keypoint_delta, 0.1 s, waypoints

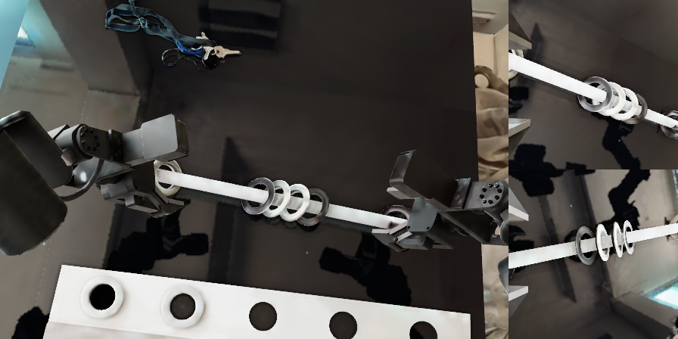R 233 756 209, -44 87 23, 39 -4 92, 64. L -94 743 253, 51 85 13, 15 6 -99, 68. Camera 857, 4 94 35, 100 -4 0

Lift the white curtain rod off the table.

R474529532520504468488511469 L557528543459507466506515453
